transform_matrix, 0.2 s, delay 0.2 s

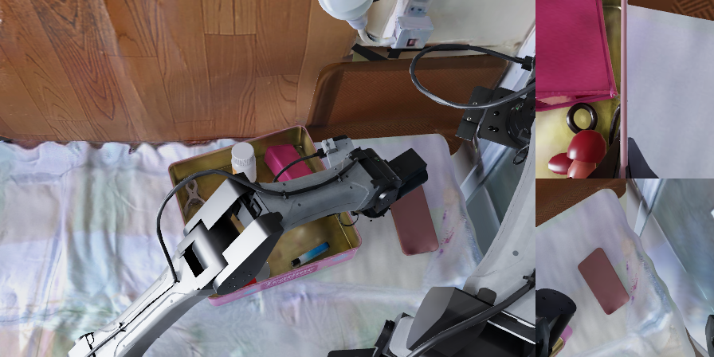R 241 -370 319, 40 -21 -89, -47 -88 -1, 97. L 340 -170 45, 60 21 -77, 30 -95 -3, 4. Camera -116 -23 823, 53 -3 -85, -5 -100 0
right matrix: 0.787 -0.466 0.404 0.241 -0.418 -0.885 -0.207 -0.370 0.454 -0.006 -0.891 0.319; gripper: 0.097
left matrix: 0.740 0.297 0.603 0.340 0.211 -0.954 0.211 -0.170 0.638 -0.029 -0.769 0.045; gripper: 0.004

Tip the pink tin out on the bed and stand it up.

right matrix: 0.789 -0.465 0.402 0.241 -0.416 -0.885 -0.207 -0.371 0.452 -0.004 -0.892 0.318; gripper: 0.098
left matrix: 0.731 0.280 0.623 0.333 0.243 -0.959 0.145 -0.175 0.638 0.045 -0.769 0.071; gripper: 0.000
